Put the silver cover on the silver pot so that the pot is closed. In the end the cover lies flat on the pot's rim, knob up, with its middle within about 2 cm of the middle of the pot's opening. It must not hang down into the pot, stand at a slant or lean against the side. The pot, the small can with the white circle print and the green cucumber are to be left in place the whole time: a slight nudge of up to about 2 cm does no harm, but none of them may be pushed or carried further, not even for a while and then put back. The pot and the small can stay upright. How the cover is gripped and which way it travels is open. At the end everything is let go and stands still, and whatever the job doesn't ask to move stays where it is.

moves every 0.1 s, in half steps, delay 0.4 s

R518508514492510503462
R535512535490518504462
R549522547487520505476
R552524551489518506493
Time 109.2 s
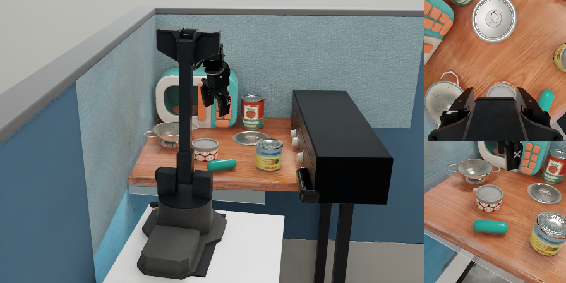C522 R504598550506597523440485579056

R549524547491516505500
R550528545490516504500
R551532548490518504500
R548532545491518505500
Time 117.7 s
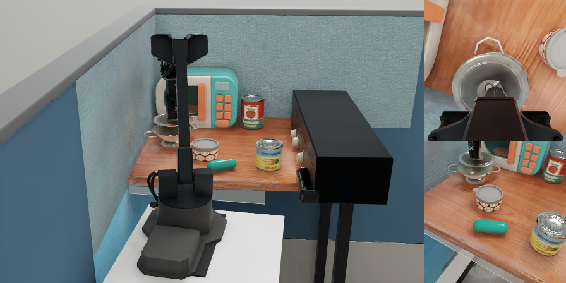C522 R476609565499600500469499595002

R498516495
R498516495
R497510497
R499508497
R499506497
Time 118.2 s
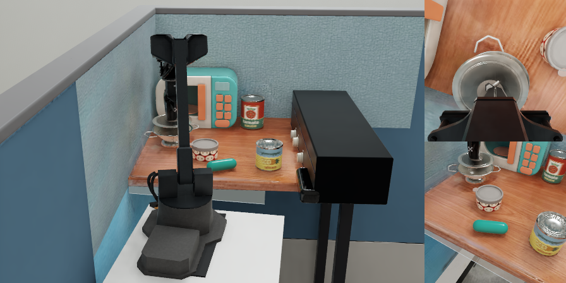C522 R475610565499600501469499595002

R501504498
hold
hold
hold
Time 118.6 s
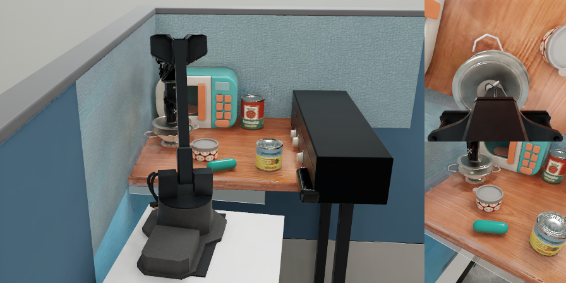C522 R475611565499600500469500595002

R505504498
R509506495
R508510497
R507508499
R504504500500498500514
R503502499500498500508
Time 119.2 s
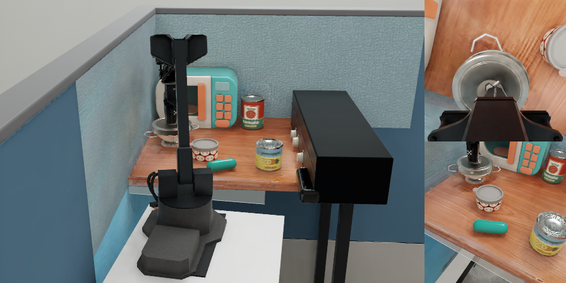C522 R475612564499600499469501595002

hold
hold
hold
hold
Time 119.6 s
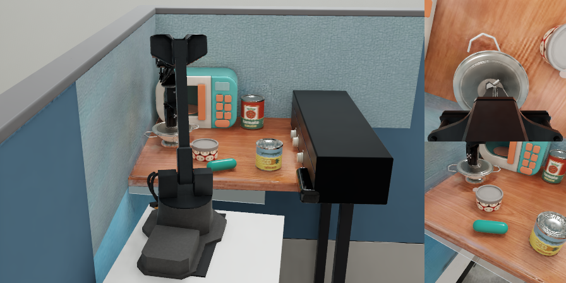C522 R475613564499600499469500595011

R502482501500500500510
R502466501500500500510
R502446494500500500520
R504430486502500501515
R505422474506500501514
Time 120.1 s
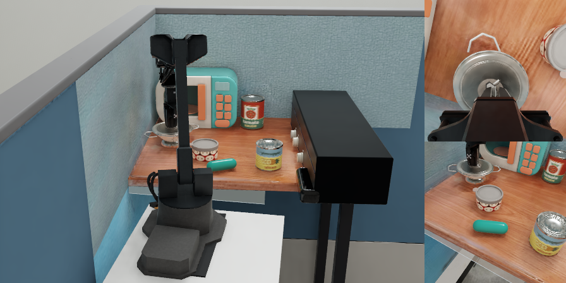C522 R475614564499600499469501595012

R506426459506500501507
R505454472
R503482488
R502496496
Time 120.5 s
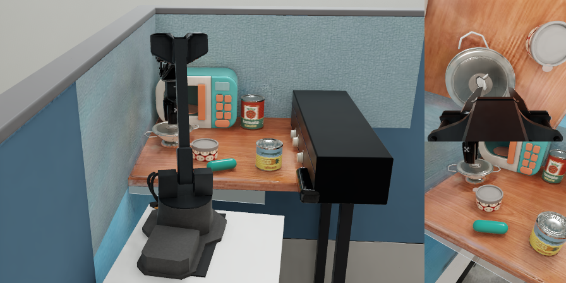C522 R476607560500600495469505595034

R502498496
hold
R499496497
hold
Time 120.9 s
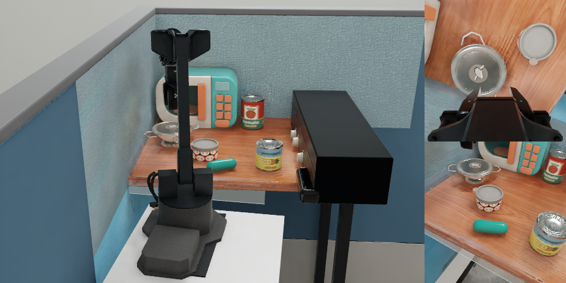C522 R476599557499600500469500595038

hold
hold
hold
hold
hold
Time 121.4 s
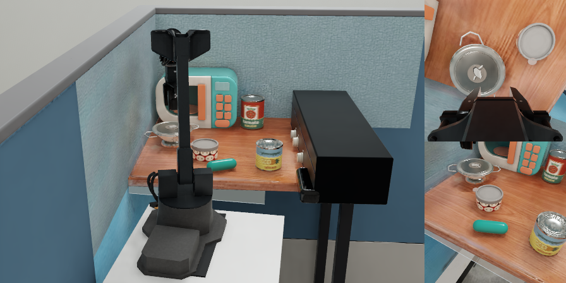C522 R476599557499600499469501595038

hold
hold
hold
hold
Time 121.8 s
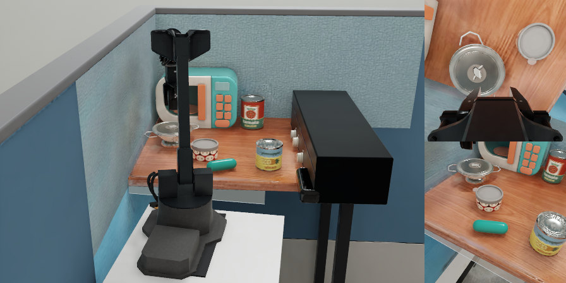C522 R476599557499600499469501595038

hold
hold
hold
hold
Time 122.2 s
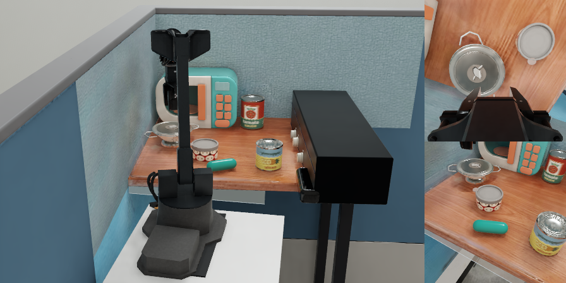C522 R476599557499600499469501595038

done
